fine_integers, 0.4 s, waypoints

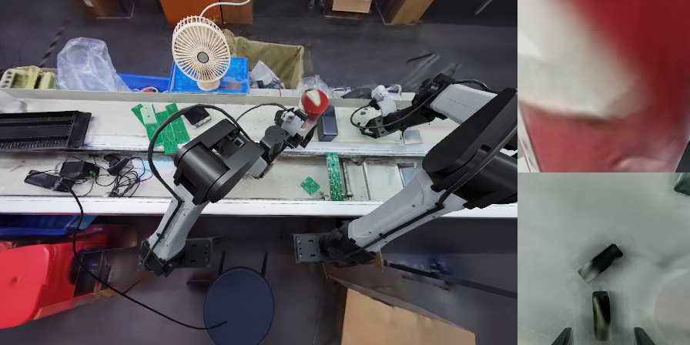R 394 -438 30, 31 13 -94, 35 -94 -1, 31. L 419 -184 67, 71 -70 -1, -70 -71 -1, 98. Camera 63 -1 559, 31 -4 -95, -4 -100 3
39405,-43845,3050,-29766,-5328,-5183,3111,41947,-18395,6714,17741,-7326,17611,9820

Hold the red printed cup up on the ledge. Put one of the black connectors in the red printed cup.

40377,-43628,2094,-29830,-5661,-5342,3258,42810,-19406,5934,17964,-7355,17398,9820
